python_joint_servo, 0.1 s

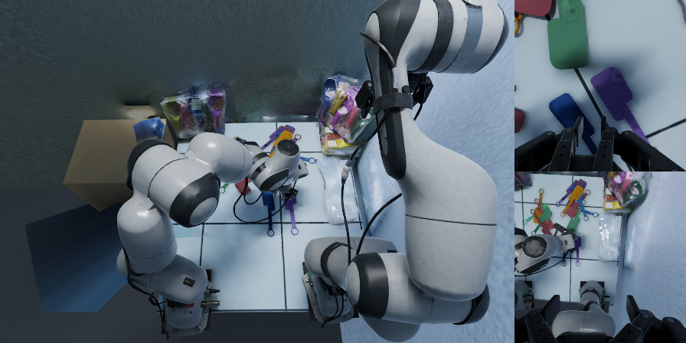R joints -5 -36 -4 -99 -2 63 -9, 271 -321 614, 0 0 -100, 0 -100 0, 90. L joints -27 13 -22 -138 9 148 -25, 321 -111 58, -2 2 -100, -51 -86 -1, 29. Camera -171 4 1183, 48 -2 -88, -7 -100 -1
right.servo_j([-0.087, -0.621, -0.070, -1.732, -0.040, 1.096, -0.163])
right.gripper.move(0.090)
left.servo_j([-0.466, 0.235, -0.380, -2.404, 0.162, 2.579, -0.442])
left.gripper.move(0.029)

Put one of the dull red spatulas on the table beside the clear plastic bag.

left.servo_j([-0.359, 0.171, -0.402, -2.454, 0.142, 2.566, -0.013])
